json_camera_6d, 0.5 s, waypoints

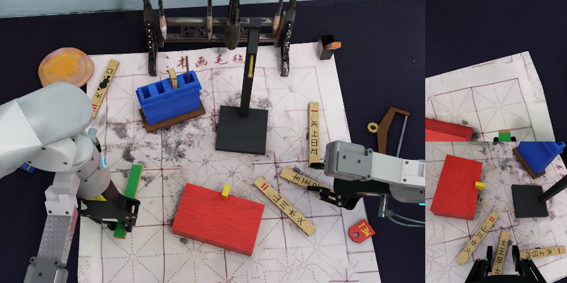R 166 57 761, -61 4 79, 17 -97 17, 28. L -144 130 758, 13 55 83, -98 -4 18, 17. Camera 808, 0 -41 -91
{"right": {"position": [0.166, 0.057, 0.761], "rotation": [-0.775, -0.242, -0.583, 0.172, -0.970, 0.175], "gripper": 0.028}, "left": {"position": [-0.144, 0.130, 0.758], "rotation": [-0.127, 0.834, -0.536, -0.983, -0.035, 0.178], "gripper": 0.017}}

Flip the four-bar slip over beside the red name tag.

{"right": {"position": [0.135, 0.049, 0.708], "rotation": [-0.579, 0.253, -0.775, -0.135, -0.967, -0.215], "gripper": 0.029}, "left": {"position": [-0.121, 0.111, 0.737], "rotation": [0.347, 0.629, -0.696, -0.870, 0.492, 0.011], "gripper": 0.000}}
